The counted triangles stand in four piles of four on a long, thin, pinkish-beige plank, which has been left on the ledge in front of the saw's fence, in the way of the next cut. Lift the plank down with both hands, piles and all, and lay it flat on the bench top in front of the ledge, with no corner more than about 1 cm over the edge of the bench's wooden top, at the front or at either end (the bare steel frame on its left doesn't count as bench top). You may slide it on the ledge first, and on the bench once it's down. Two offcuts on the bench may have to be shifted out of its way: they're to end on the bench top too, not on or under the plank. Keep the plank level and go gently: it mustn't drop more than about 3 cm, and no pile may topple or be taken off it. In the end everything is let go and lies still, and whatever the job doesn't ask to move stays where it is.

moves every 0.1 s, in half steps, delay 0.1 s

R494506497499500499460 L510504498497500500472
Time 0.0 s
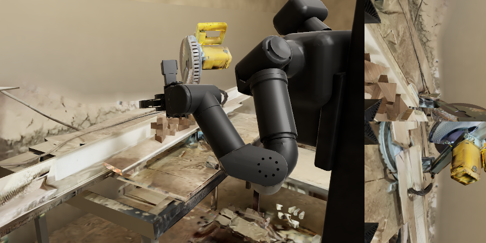C517 R621562619429527565568502573108e685580505 L478561531472527592596501529108e547575417

R486512495496500496460 L518510495496502499472
R470524489492500490460e528490523 L542524489489504498476
R458530484489498488470e532490534 L560534484481506497489e516460455
R448546477485498484486 L580542480477506496500e517448445
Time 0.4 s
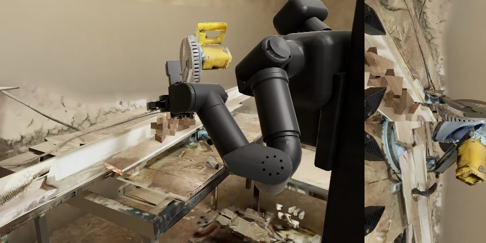C517 R618565618431533565569502572067e686580509 L484564530474532591596501527081e549572414

R441546479486498482494 L587550476471508496500
R428544476485496484500e460532596 L592552475471510496500
R424546474483498482500e451526612 L589548475473508497500e412214367
R427546477483498480500 L595568467466510493500e332106432
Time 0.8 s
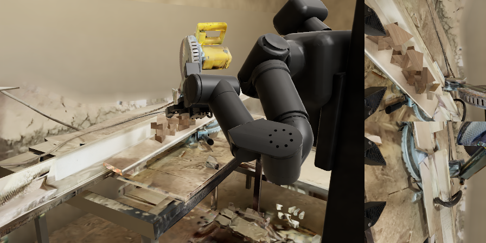C517 R606577613437550560570502571057e684583523 L500571526478546586597504523081e547553401

R427550480483498480500 L607576467464512489500e265080563
R425566476479498476500e508468626 L615586480461514486500e231144662
R416574468474498472500e514452634 L630596493456514480500e215222733
R417586463471498469500e504448636 L635612517453516474500e225350734
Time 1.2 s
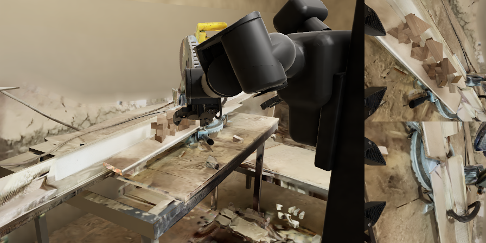C517 R594584610443561555570502571057e680582542 L506578521478558578597512519081e527508396

R421592462471498466500e477454624 L636624537449518470500e237478721
R433574467479496473500 L629630551447518469500e268600695
R435554474483496480500 L608620557450516471500e324698659
R441544479485498484500e448482558 L577588555461514481500e396730619
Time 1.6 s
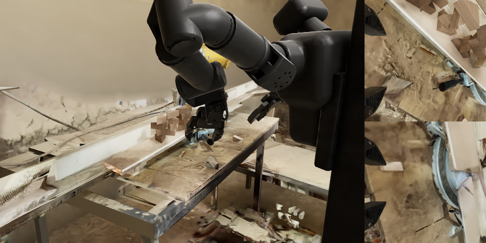C517 R580600603457580543571500571057e676575562 L519596522490580559599506509081e496499420

R447536482487498488500e458476553 L546554557474514487500e454704596
R470526492494498489500 L514526542487508496500
R478518494495500493500 L502518518491500498500
R487508494e492486517 L505510507
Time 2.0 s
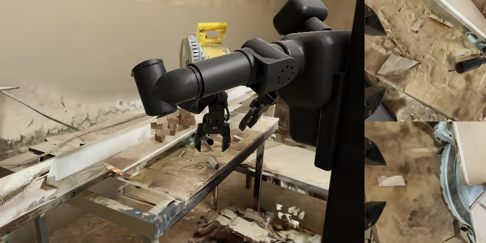C517 R571607601464586536570500571057e667572570 L527607530499590543600500501081e484533437

R494502497e504486517 L500502506
hold
hold
hold
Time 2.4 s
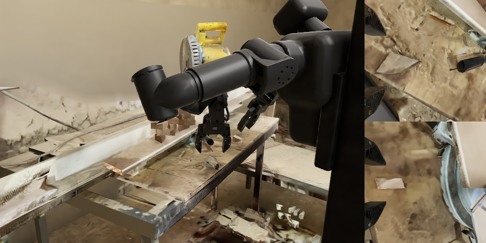C517 R570608600465587535571500571057e666571572 L527608531500591542600499501081e485537439

hold
R496514499 L500512506
R492526500500496500500 L502524510
R489546503e502492507 L505546515
R484558509499496499500e499494507 L507562517500502500500
R488552513 L508556515
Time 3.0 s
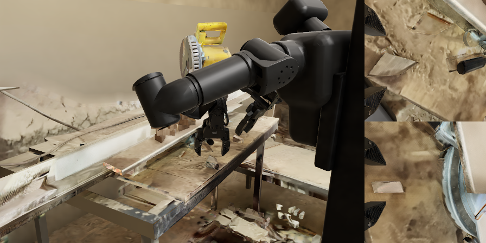C517 R567614601463587534569501572057e666571572 L527614534499590543600501501081e485541441

R486540512 L506544511
R490526508 L505528510
R495516503 L504518504
R496508502501500499460 L503510500499500499460
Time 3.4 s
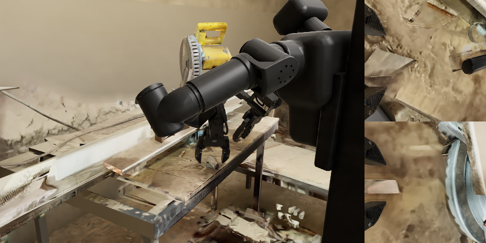C517 R565621603464587534569500573057e665571572 L528621537499590543600500501081e487548443

R499504499500500500460 L501506499499500499460
R500500500500500500460 L503502497499500499460
R500500500500500500470 L503502497499500499460
R501500501500500500479 L501502499500500500460
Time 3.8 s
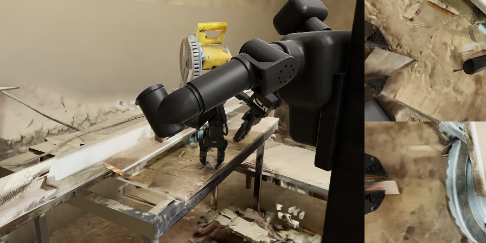C517 R565622603464587534569500573022e665571572 L528622537500591542600500501044e487548444

R501500501500500500479 L501502499500500500460
R501500501500500500479 L501502499500500500460
R500490500 L501492499
R500480500 L501482499
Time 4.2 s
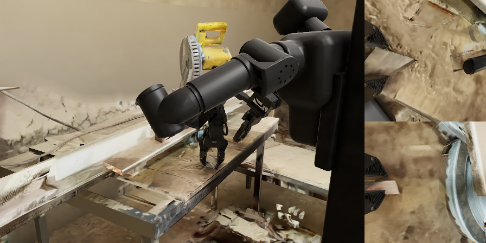C517 R565622603464587534569500573022e665571572 L528622537500591542600500501044e487548444

R497474503 L499474501
R499472504 L493470505e489478503
R500482503e504486514 L493480505e490482502
R499492501e505488512 L495490506
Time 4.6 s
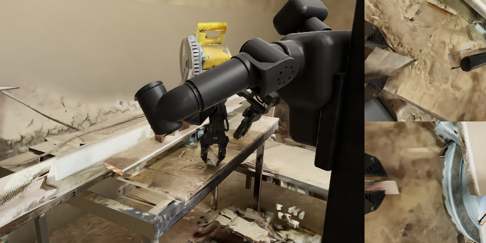C517 R565617603464587534569501573022e664570574 L528618536500591542600499501044e486546444

L497496503
L497496503
L497496503
L497498503
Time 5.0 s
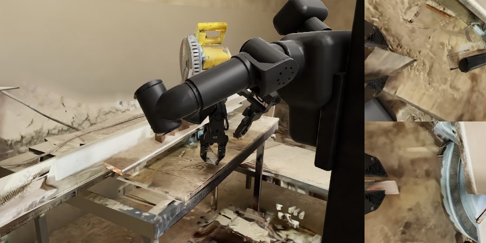C517 R565617603464587534569500573022e664569575 L528618536500591542600500501044e486545444

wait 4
R492500503500498500490 L493500502500496500490
R483500504500494500490 L486500504500490500490
R474502508501492499490 L466502507500476500490
R467502510501490499490 L454504510499466499490
R455502511500486500490 L447506508499464499490
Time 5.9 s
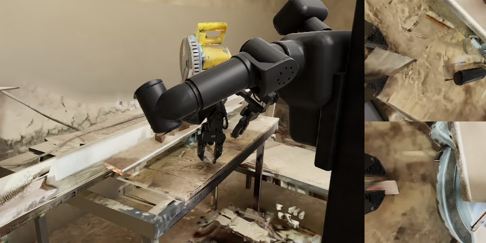C517 R561617604463587532565500576022e661568577 L524617538495590543599500513044e486545444

R447502514501484501490 L445506510500462500490
R446502516501484501490 L444506511500460500490
R447504514501484499490 L447506511499462499490
R450504514501484499490 L448504513499462499490
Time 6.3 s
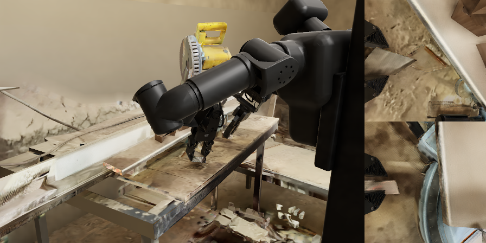C517 R551618606458587528556500583022e653566580 L512618541483590539592500540044e487546443

R452504511500486500490 L448504513500460500490
R469508510500490500490 L451506513500462500490e498506514
R481512507501494499490 L455508511500464497490e498504517
R492512503 L465512509500476500490
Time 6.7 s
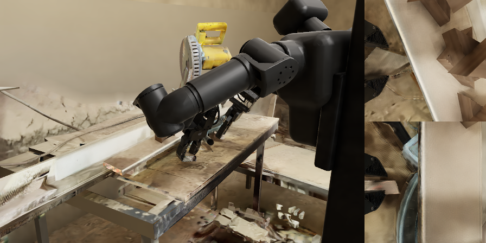C517 R543619609456587524549500587022e646564582 L501618544473590533577499564044e487548445

R493510499 L478520507500486500490
R497510500 L493520502499492499490
R497508500e500494506 L500518497
R499506499500498500516e502494507 L503512497499500499517
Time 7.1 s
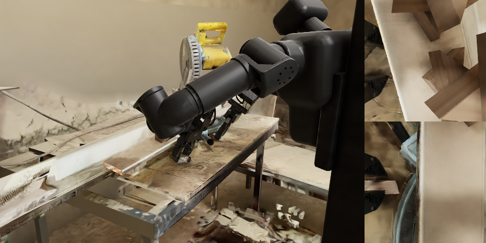C517 R542621609456587524548500588022e645563582 L497621545470590531570499571044e487550447

R503504503500498500516 L501508499500500500517e496494502
R502502504500500500514 L503504500500500500515
R501500501501500499506 L500500500500500500507
hold
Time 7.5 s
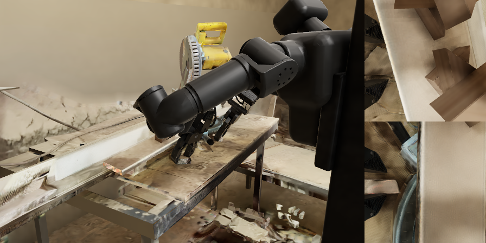C517 R542621609456587524547500588035e645563583 L497622545470590531570499571059e487550447

hold
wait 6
R504492498 L504492496
R508484497 L505484494
R514466494500498500540 L508470485499504501500
